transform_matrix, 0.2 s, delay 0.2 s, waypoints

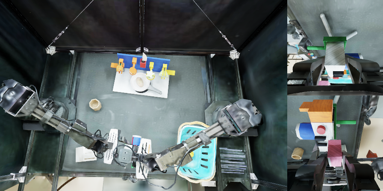R -209 18 196, 7 48 -88, -99 13 -1, 23. L -179 56 132, -8 -56 -83, 99 -12 -1, 40. Camera -192 -20 1043, 30 0 -95, 3 -100 1
right matrix: -0.104 -0.992 0.070 -0.209 -0.869 0.125 0.478 0.018 -0.483 -0.011 -0.875 0.196; gripper: 0.023
left matrix: 0.095 0.992 -0.082 -0.179 0.822 -0.124 -0.556 0.056 -0.562 -0.014 -0.827 0.132; gripper: 0.040

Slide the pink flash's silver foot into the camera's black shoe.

right matrix: -0.105 -0.992 0.065 -0.210 -0.857 0.124 0.500 0.021 -0.505 -0.003 -0.863 0.194; gripper: 0.000
left matrix: 0.070 0.996 -0.057 -0.170 0.840 -0.090 -0.536 0.057 -0.538 -0.010 -0.843 0.120; gripper: 0.000
